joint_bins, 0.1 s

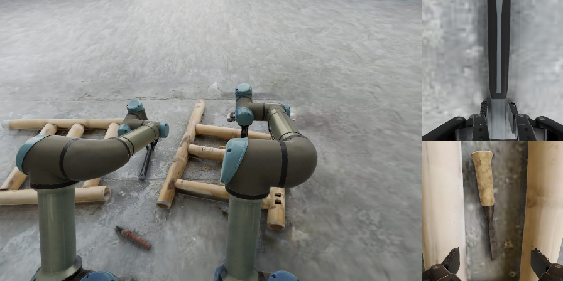R joints 84 -57 78 -110 -98 97, 697 -249 112, -3 -14 -99, 98 -20 0, 88. L joints 82 -50 82 -122 -90 -7, 716 306 17, 0 0 -100, 1 100 0, 29. Camera -55 -69 935, 67 1 -75, 0 -100 -1

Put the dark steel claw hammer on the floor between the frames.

128 128 128 128 128 128 255 128 127 127 130 128 128 1
